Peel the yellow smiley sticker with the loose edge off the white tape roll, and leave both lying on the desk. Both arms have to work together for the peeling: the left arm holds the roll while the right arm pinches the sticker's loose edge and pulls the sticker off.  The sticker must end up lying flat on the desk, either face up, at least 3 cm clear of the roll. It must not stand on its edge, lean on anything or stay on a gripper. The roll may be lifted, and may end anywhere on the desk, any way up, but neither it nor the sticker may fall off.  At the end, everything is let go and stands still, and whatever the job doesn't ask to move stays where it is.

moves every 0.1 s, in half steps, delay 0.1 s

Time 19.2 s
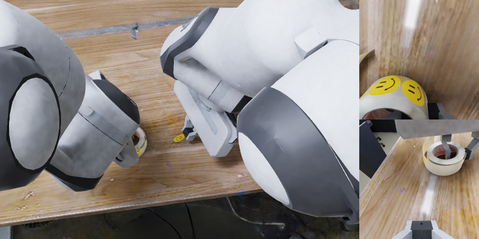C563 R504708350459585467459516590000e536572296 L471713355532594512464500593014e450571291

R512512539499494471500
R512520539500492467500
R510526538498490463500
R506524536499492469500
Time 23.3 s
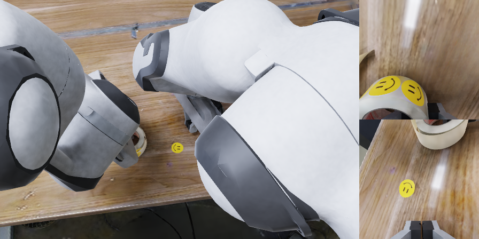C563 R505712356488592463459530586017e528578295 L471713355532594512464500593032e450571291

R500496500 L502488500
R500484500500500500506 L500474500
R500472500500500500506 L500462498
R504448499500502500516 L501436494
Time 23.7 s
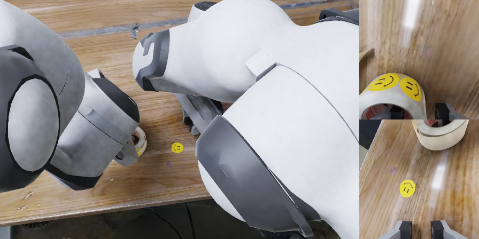C563 R505711356488592463458529586021e529577294 L471711356532594514463499593032e450570289

R507430497498502500514 L502416488
R515412495498502500508 L494394479
R520400491 L485378471
R530398489 L467378456496504501500
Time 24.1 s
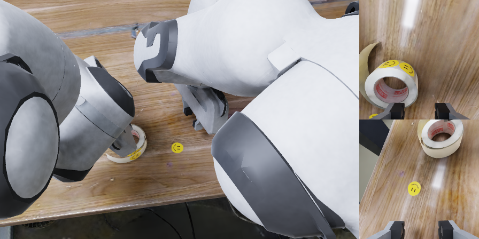C563 R507700357489592463459530586035e534571291 L470699358532594515463498593032e452563281

R537398486 L451382445496504501500
R535416484 L451408441494504501500
R529434485 L455432441494504499500
R517462487 L474462453494504499500
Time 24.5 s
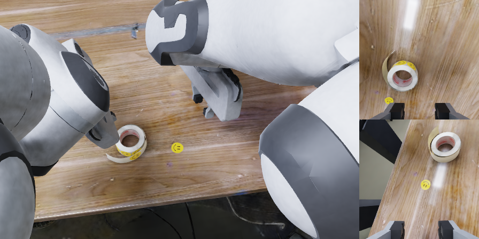C563 R512687356488592463459530586035e541563287 L463684354532594515463498593032e452555268

R508482489 L488482463494504499500
R501496492 L499496473494504501500
R499500496 L501500480494504501500
L501500484494504499500
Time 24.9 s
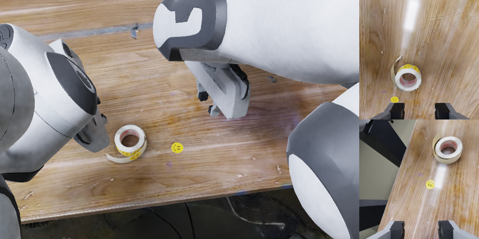C563 R513685355488592462459530586035e544561285 L461682351531594515462498593032e452553263

L500500486496504499500
L500498488
L499498492
L499496496
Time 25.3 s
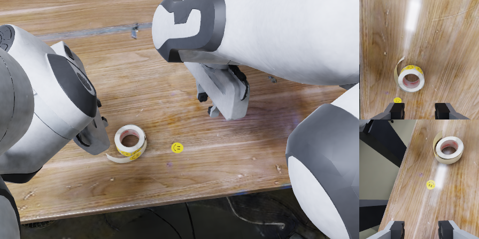C563 R513684355488592462459530586035e544561285 L462682349532594513464500593032e452552263

hold
hold
hold
hold
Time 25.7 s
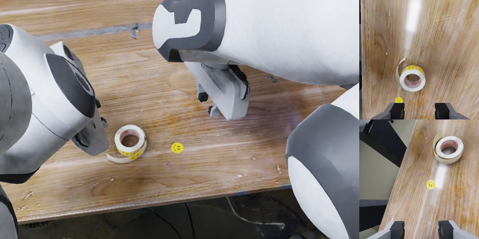C563 R513684355488592462459530586035e544561285 L461681349532594513464500593032e452552262

hold
hold
hold
hold
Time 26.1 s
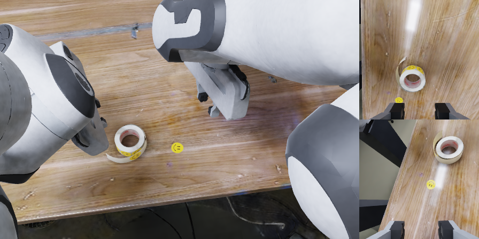C563 R513684355488592462459530586035e544561285 L461681349532594513464500593032e452552262

hold
hold
hold
hold
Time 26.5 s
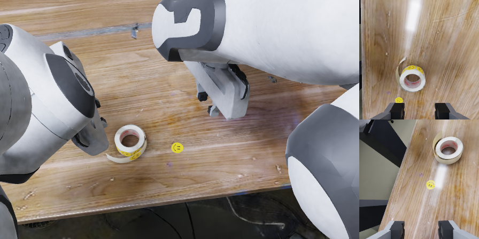C563 R513684355488592462459530586035e544561285 L461681349532594513464500593032e452552262

hold
hold
hold
hold
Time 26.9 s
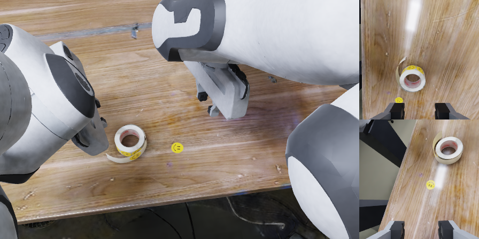C563 R513684355488592462459530586035e544561285 L461681349532594513464500593032e452552262

done
